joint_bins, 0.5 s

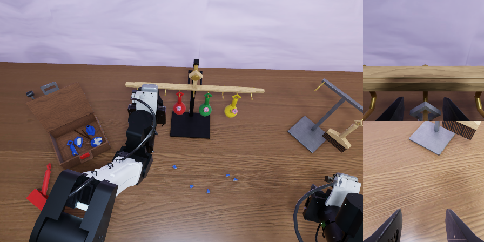R joints -11 35 27 -31 5 2, 235 -308 175, 75 -22 -63, -27 -96 2, 38. L joints -17 109 51 50 -14 -1, 510 143 195, 99 -4 -13, -4 -100 -1, 37. Camera 66 59 849, 47 -1 -88, 1 -100 2

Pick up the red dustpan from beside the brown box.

139 194 133 198 174 151 101 128 128 128 128 128 128 101
